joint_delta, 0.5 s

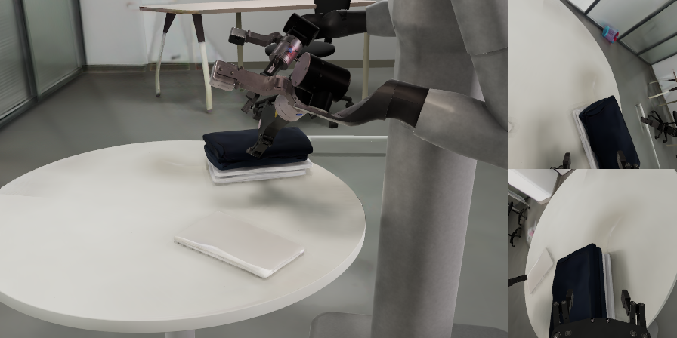R joints -10 50 3 -90 61 52 37, 401 -279 134, 42 70 -57, 28 -70 -66, 71. L joints 23 1 12 -126 -63 57 29, 333 8 152, 54 -60 -60, -2 -72 70, 71. Camera 136 1137 545, 16 -91 -38, -98 -18 0

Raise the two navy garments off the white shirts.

R631535326706473471724500 L513537554567388412487500
